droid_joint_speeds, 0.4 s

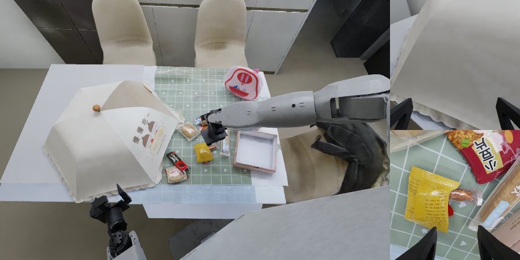R joints -36 -50 81 90 -123 -27 -55, 433 -234 113, 2 -1 -100, -16 -99 1, 43. L joints -27 5 1 -97 6 0 -1, 449 260 170, 94 2 -34, 2 -100 0, 89. Torso joints -43. Base. Head -32 64. Camera 181 20 964, 37 -23 -90, -53 -85 0

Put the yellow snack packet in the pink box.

[0.07, 0.20, -0.10, -0.13, -0.25, 0.39, -0.17, 0.00, 0.00, 0.00, 0.00, 0.00, 0.00, 0.00, 0.00, 0.01, 0.000, 0.000, 0.000, 0.000, 0.00, 0.00]
